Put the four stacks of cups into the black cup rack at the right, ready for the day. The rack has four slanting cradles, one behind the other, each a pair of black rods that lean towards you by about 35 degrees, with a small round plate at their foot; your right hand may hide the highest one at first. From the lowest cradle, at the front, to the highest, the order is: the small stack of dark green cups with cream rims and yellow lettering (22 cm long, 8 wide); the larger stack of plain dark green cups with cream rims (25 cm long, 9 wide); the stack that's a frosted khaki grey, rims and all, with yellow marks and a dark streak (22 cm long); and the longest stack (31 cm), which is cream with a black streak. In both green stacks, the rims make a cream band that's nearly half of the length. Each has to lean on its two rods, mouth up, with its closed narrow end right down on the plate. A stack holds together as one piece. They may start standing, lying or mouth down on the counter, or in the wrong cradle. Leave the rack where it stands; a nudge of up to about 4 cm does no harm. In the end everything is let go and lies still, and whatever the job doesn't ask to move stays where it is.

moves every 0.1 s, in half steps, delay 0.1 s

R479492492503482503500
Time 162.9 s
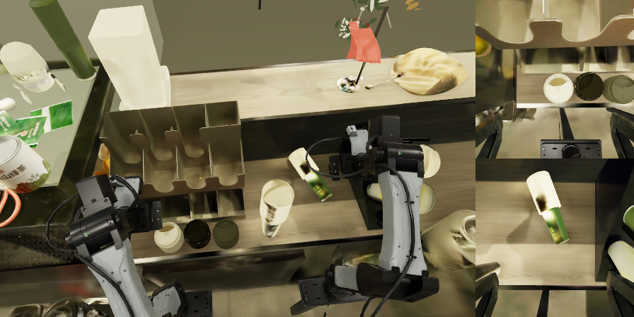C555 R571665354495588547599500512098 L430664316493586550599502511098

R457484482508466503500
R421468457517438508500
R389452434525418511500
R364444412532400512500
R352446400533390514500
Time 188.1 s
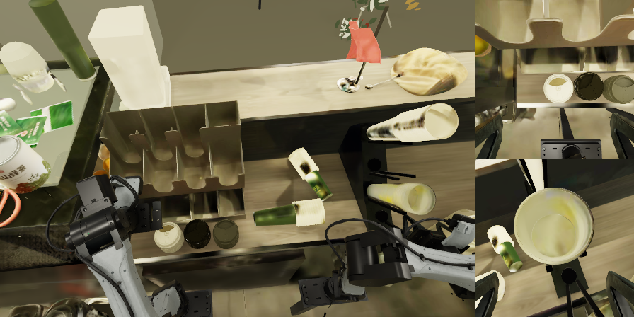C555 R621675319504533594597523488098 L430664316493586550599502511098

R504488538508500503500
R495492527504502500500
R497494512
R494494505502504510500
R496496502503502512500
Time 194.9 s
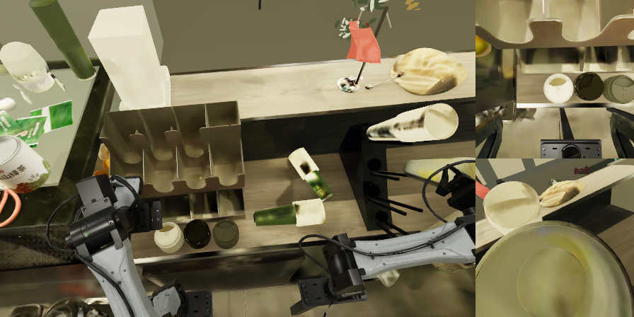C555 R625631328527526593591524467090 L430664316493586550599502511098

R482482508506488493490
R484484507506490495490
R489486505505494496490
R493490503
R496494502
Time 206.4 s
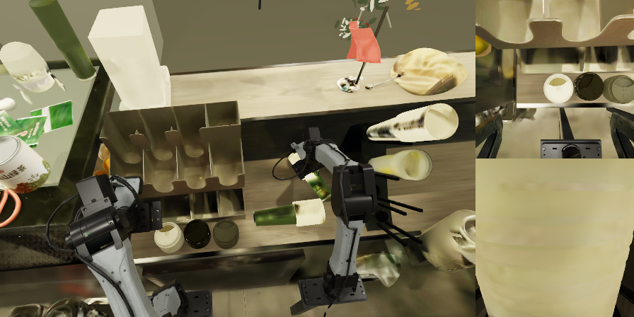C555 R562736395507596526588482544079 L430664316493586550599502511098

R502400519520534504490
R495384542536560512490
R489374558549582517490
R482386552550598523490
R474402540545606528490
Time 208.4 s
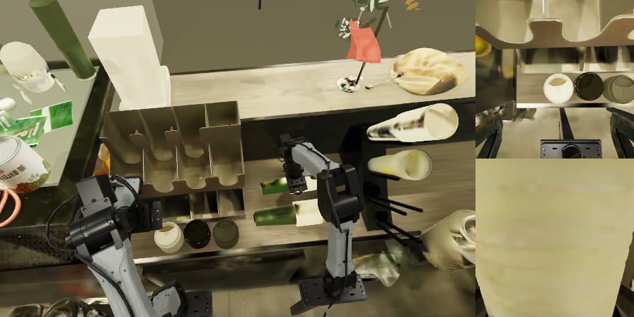C555 R551733378521598501511499401079 L430664316493586550599502511098

R485508500
R483500501500500500520
R483500501501500502520
R483500501501500502516
R483498501
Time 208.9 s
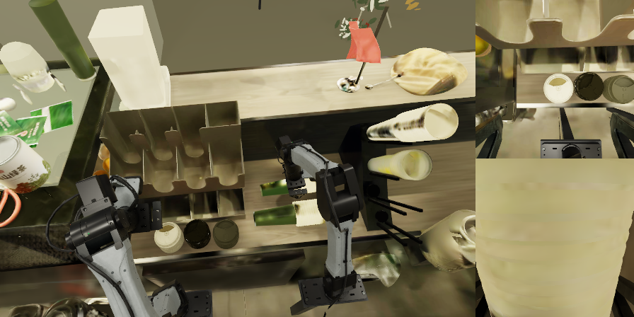C555 R551735377521598501510499400098 L430664316493586550599502511098

R486498502
R491498504
R496498506
R497496508
R497494508
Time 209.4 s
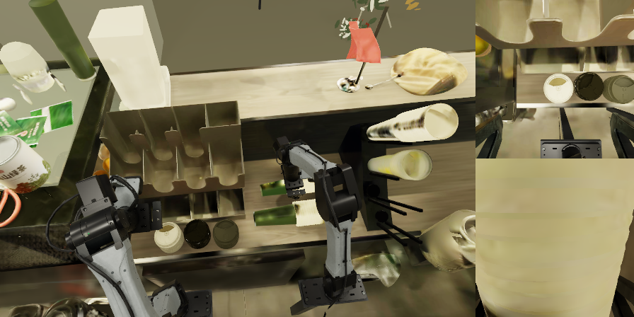C555 R550736377520598500510498400098 L430664316493586550599502511098

R498496505
hold
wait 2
R496484502
R492470501
R484446503503500501500
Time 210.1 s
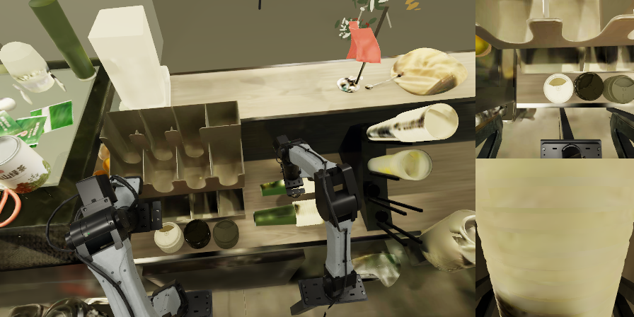C555 R549734378520598501510499400098 L430664316493586550599502511098

R481434502
R475416498498496521500
R473402493491490539500
R487398495489484567500
R505396502490482590500
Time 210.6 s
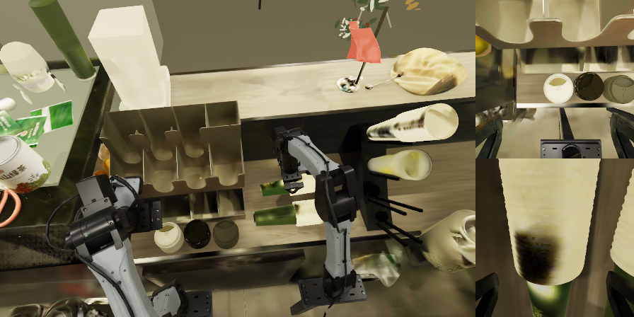C555 R544722376511599495513493401098 L430664316493586550599502511098

R538406507497488605500
R549412511505490612500
R548438509509496603500
R542460514513500593500
R527510507507502569500
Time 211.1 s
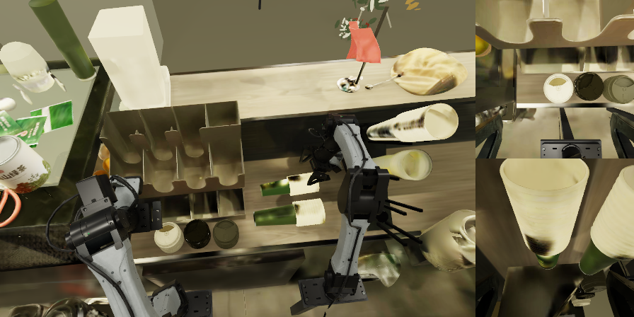C555 R557710377454588489513495401098 L430664316493586550599502511098

R521544502503504551500
R505554498503502531500
R497554497502500519500
R496534495501500513500
R496518491500500509500
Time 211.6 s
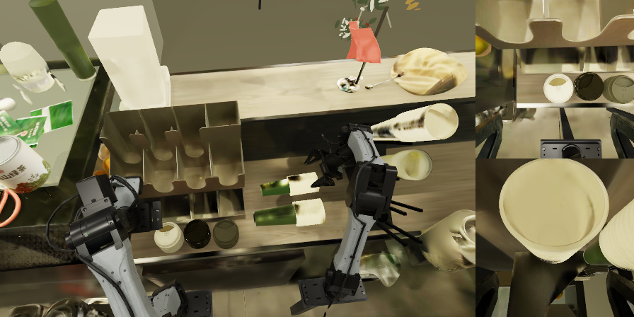C555 R560718379435575492511500401098 L430664316493586550599502511098

R498508490499500507500
R500506491499500507500
R500506491499500507500
R500506491499500507500
R501506493
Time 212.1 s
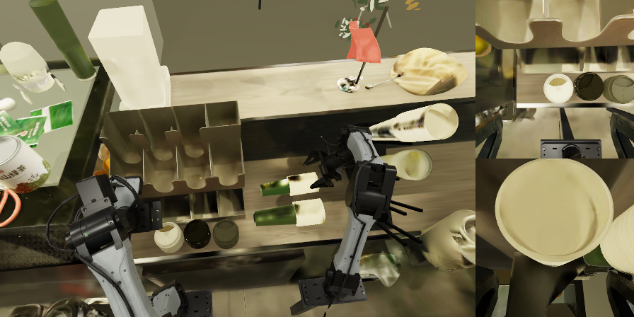C555 R559719378433574492512500401098 L430664316493586550599502511098

R503504497
R504502498
hold
hold
hold
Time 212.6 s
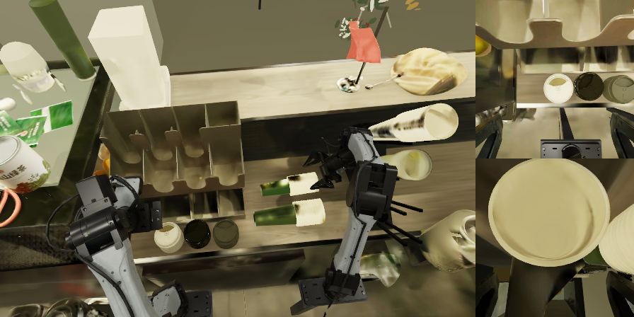C555 R560719378432573492512500401098 L430664316493586550599502511098

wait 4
R503512501500502500500
R504526500503504501500
R503540501
R502544499
R498544501
R496546500
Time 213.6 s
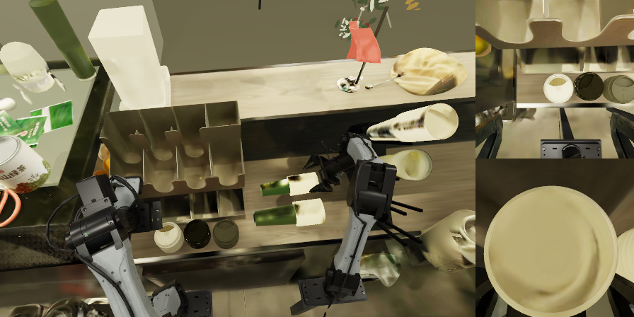C555 R560727378432573494511502401098 L430664316493586550599502511098

R496538500
R496530500
R496514500
R496504500
R496498502
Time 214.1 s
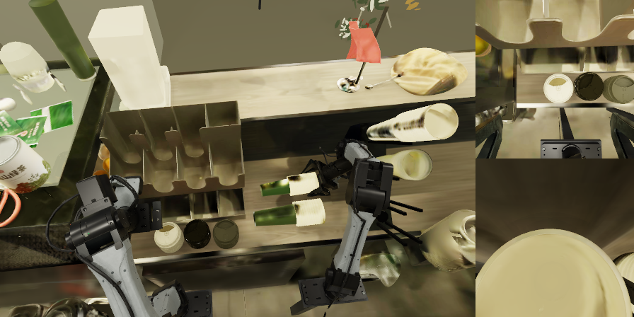C555 R560734378431572494511501401098 L430664316493586550599502511098

R496498502
R496498502
R496498502
hold
hold
R498498501502500499460
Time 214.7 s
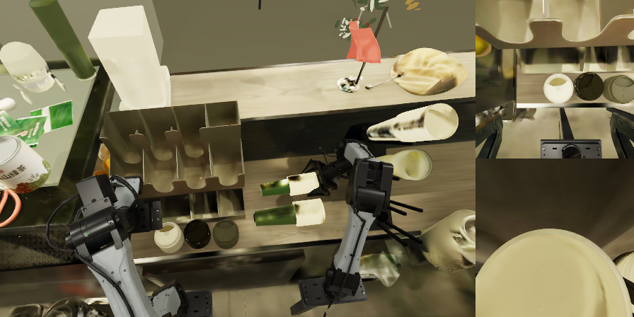C555 R560734378431572494510501400098 L430664316493586550599502511098

R498500501502500499460
R500498500502500499480
R500498500500500500479
R500498500502500499479
R501480502
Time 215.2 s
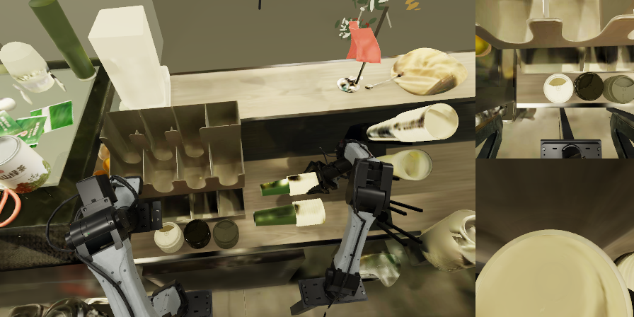C555 R560734378431572494509501400079 L430664316493586550599502511098

R502460504
R512424492502502490490
R519386483502506484490
R534346463509514472490
R544324443515518465490
R558332414519526459490
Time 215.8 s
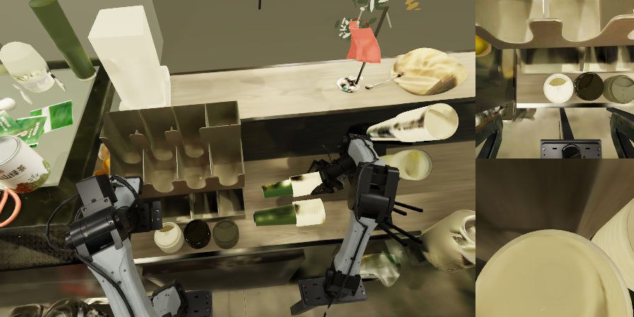C555 R562720371437577492507495400079 L430664316493586550599502511098

R568358388514530458490
R578384377518534457490
R585396373523534454490
R595404371531534447490
R601412369534532440490
